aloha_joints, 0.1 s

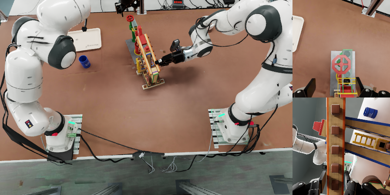R joints 11 26 15 -135 94 99 -85, 323 -75 187, -29 96 -1, 24 6 -97, 41. L joints -53 34 20 -71 -2 112 -55, 613 80 312, 24 4 -97, 33 -94 4, 78. Camera -257 11 1030, 39 -1 -92, -5 -100 -1
[-0.918, 0.588, 0.356, -1.239, -0.038, 1.948, -0.962, 0.87, 0.184, 0.452, 0.259, -2.354, 1.643, 1.731, -1.490, 0.46]

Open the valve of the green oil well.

[-0.891, 0.700, 0.352, -1.075, -0.031, 1.880, -0.931, 0.87, 0.184, 0.452, 0.259, -2.354, 1.643, 1.731, -1.490, 0.45]
